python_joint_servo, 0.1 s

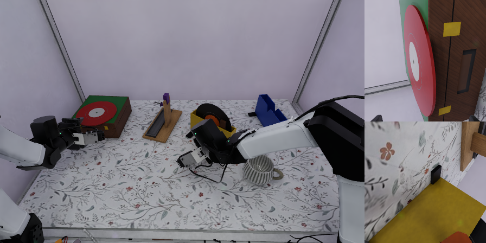R joints 53 113 68 2 34 -89, 371 -59 86, 79 16 -59, 44 53 73, 14. L joints 6 93 29 45 10 93, 422 417 116, 94 -7 -34, -34 3 -94, 71. Camera -166 -6 654, 76 3 -65, 3 -100 -2
right.servo_j([0.928, 1.969, 1.188, 0.033, 0.587, -1.552])
right.gripper.move(0.014)
left.servo_j([0.106, 1.621, 0.499, 0.792, 0.177, 1.628])
left.gripper.move(0.071)

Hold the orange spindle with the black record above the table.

right.servo_j([0.938, 1.901, 1.184, 0.033, 0.587, -1.553])
right.gripper.move(0.000)
left.gripper.move(0.070)
